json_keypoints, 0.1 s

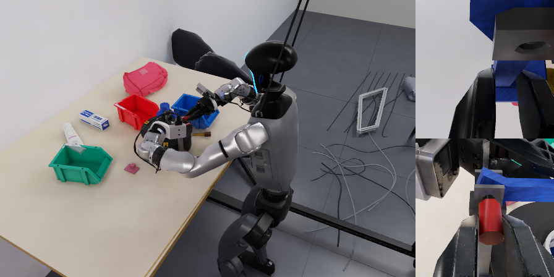R 273 40 183, 41 88 -25, 91 -41 2, 13. L 343 59 181, 30 -95 -3, 2 4 -100, 14. Camera -285 827 881, 40 -66 -64, -85 -52 0
{"right": {"points": [224.7, -65.3, 213.2, 258.2, 47.1, 182.8, 288.5, 33.3, 183.5]}, "left": {"points": [307.4, 173.7, 185.1, 343.7, 60.0, 164.2, 343.0, 58.5, 197.7]}}

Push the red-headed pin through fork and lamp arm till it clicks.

{"right": {"points": [226.9, -59.3, 213.2, 267.5, 49.9, 182.7, 285.7, 41.4, 183.2]}, "left": {"points": [307.4, 173.7, 185.1, 343.5, 59.7, 170.9, 343.2, 58.8, 190.9]}}
